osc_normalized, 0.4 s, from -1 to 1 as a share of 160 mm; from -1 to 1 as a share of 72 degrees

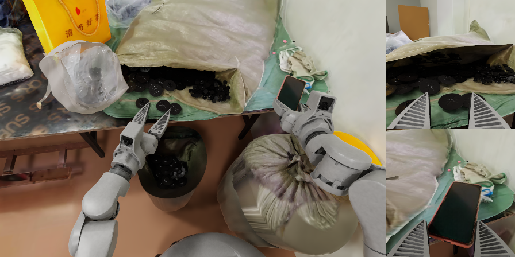R 691 -250 93, 80 -27 -53, -30 -95 3, 76. L 722 183 36, 90 -39 -19, -40 -92 0, 63. Camera 340 158 601, 47 -14 -87, -10 -99 10

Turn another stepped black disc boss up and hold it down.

[-0.304, -0.225, 0.033, 0.026, 0.040, 0.092, 0.00, 0.001, 0.002, 0.003, 0.000, 0.000, 0.000, -0.06]
